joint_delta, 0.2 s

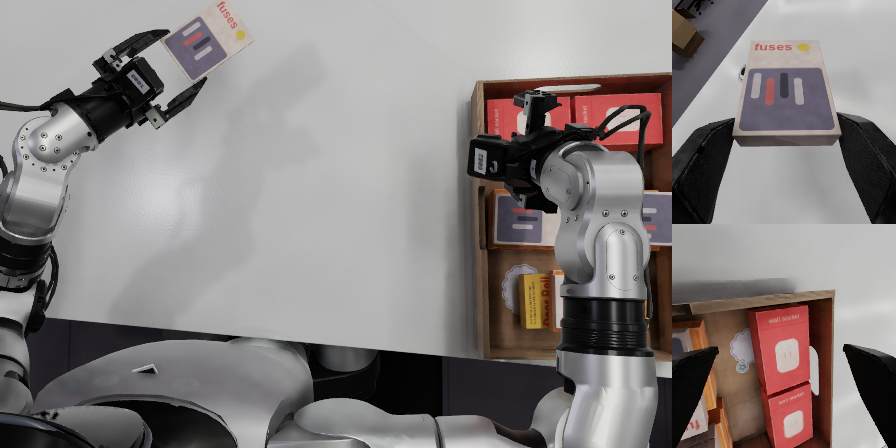R joints -6 -83 9 4 6 -4 63, 279 -304 114, 41 21 -89, 91 -7 41, 77. L joints -30 32 -22 -16 0 46 -37, 372 56 136, 66 -56 -50, -75 -51 -42, 57. Camera 147 -198 740, 7 13 -99, 1 -99 -13

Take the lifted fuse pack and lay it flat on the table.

R487442515657464375595501 L607490645579443437531482
